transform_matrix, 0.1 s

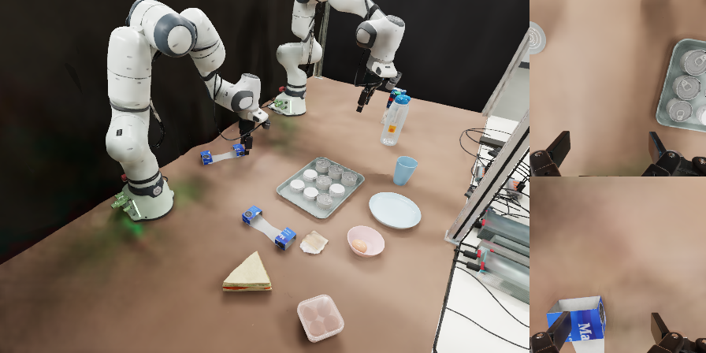R 70 -55 52, -8 -10 -99, 79 -62 0, 87. L 479 274 255, -12 0 -99, 5 -100 0, 87. Camera 807 -897 801, -46 62 -64, 81 59 0
right matrix: 0.610 0.788 -0.081 0.070 0.782 -0.615 -0.101 -0.055 -0.129 -0.002 -0.992 0.052; gripper: 0.087
left matrix: 0.991 0.053 -0.121 0.479 0.053 -0.999 -0.003 0.274 -0.121 -0.003 -0.993 0.255; gripper: 0.087

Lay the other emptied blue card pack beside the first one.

right matrix: 0.585 0.810 -0.040 0.048 0.808 -0.586 -0.054 -0.053 -0.067 -0.001 -0.998 0.055
left gripper: 0.088
